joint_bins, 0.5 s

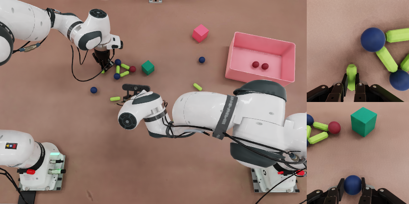R joints 87 46 -18 -99 -43 143 115, 315 89 25, 61 -6 -79, -9 -100 1, 35. L joints -3 34 -26 -116 23 132 -8, 479 285 19, -16 12 -98, -58 -82 0, 17. Camera -107 9 1032, 36 1 -93, 1 -100 0

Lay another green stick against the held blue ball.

128 128 128 127 128 128 128 0 134 115 119 126 122 117 130 0
